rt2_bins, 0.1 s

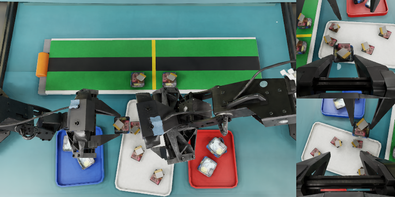R -51 -6 123, -12 56 -82, 98 20 0, 56. L -24 81 86, 5 -78 -62, -100 -2 -6, 42. Camera -133 0 685, 28 0 -96, 0 -100 0

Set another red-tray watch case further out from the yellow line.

0 124 118 126 131 129 140 31 139 130 128 138 130 126 255
